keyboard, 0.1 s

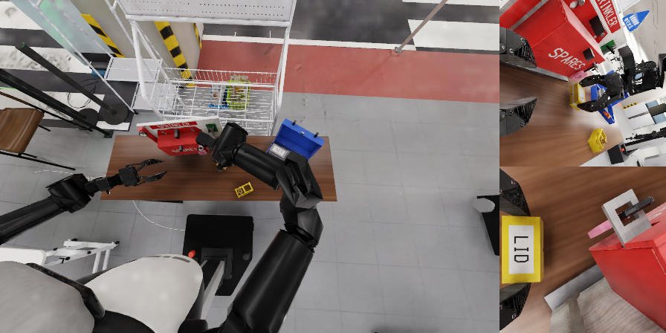R -133 779 241, -23 97 9, 40 1 92, 83. L -398 705 185, 89 26 37, 24 41 -88, 43. Camera 854, 0 97 26, 100 0 0

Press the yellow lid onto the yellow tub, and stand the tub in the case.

R> d8 r13 s12 e2 x41
